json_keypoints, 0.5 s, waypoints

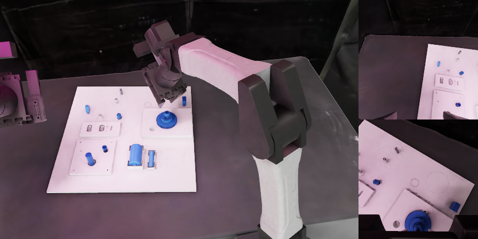R 429 -77 100, 46 18 -87, 37 -93 0, 34. L 336 244 219, 74 0 -67, -1 -100 -1, 74. Camera -124 0 706, 62 -13 -77, -20 -98 1
{"right": {"points": [373.7, -98.9, 204.1, 419.5, -51.7, 100.1, 439.3, -101.9, 100.1]}, "left": {"points": [246.9, 244.8, 299.8, 335.3, 197.3, 218.9, 336.3, 291.3, 219.5]}}

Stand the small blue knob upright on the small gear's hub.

{"right": {"points": [400.6, -6.7, 182.3, 441.0, 46.3, 79.6, 466.0, 4.6, 79.4]}, "left": {"points": [247.0, 244.7, 300.0, 335.4, 197.3, 219.1, 336.4, 291.1, 219.7]}}
